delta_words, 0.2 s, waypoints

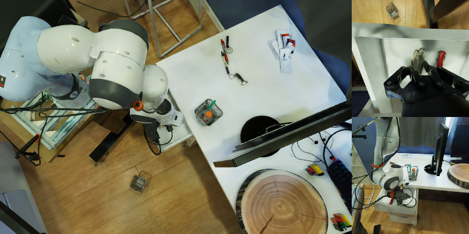R -53 1158 216, -1 100 0, -48 -1 88, 38. Camera 1038, 0 98 21, 100 0 0

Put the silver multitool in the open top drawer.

R left 3 up 35 away 1 open 9
